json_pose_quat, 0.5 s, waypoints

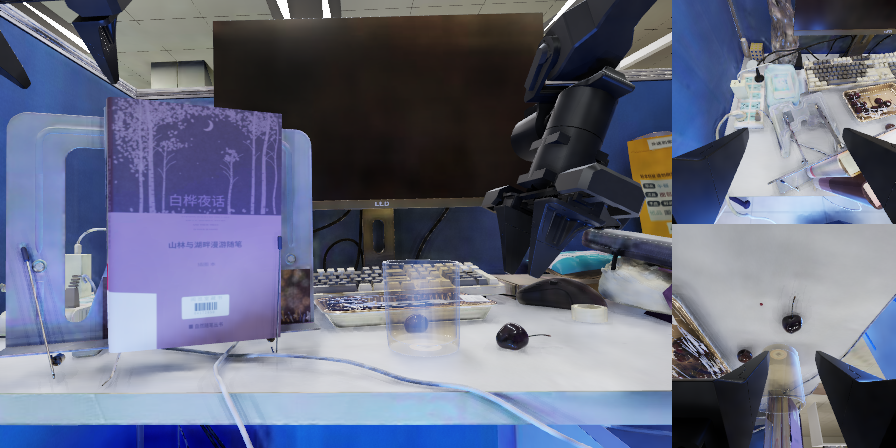R 409 -165 85, -8 41 -91, -99 -17 1, 42. L 349 284 280, 76 -1 -65, 0 -100 1, 86. Camera -43 5 117, 100 5 3, 5 -100 -2
{"right": {"position": [0.409, -0.165, 0.085], "rotation": [0.133, -0.746, 0.631, 0.166], "gripper": 0.042}, "left": {"position": [0.349, 0.284, 0.280], "rotation": [0.004, 0.909, 0.000, 0.416], "gripper": 0.086}}

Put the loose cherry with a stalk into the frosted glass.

{"right": {"position": [0.406, -0.158, 0.030], "rotation": [0.123, -0.746, 0.631, 0.172]}}
